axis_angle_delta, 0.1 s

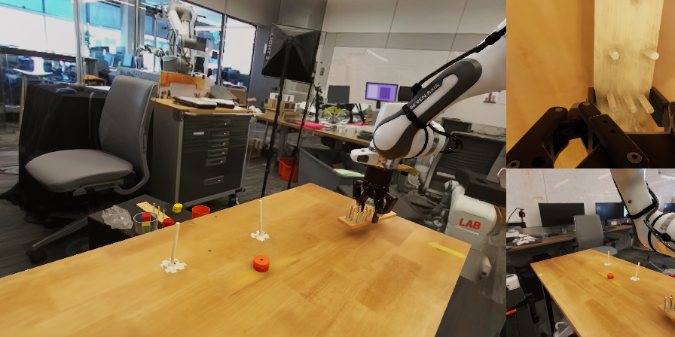R 587 -261 45, 1 -3 -100, -97 22 -1, 52. Camera 291 578 401, 66 -69 -30, -68 -72 13

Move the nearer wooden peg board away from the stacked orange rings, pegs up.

position: 1.2 -0.8 -1.7; rotation: 0.89 0.23 0.40 2.3; gripper: 1.2
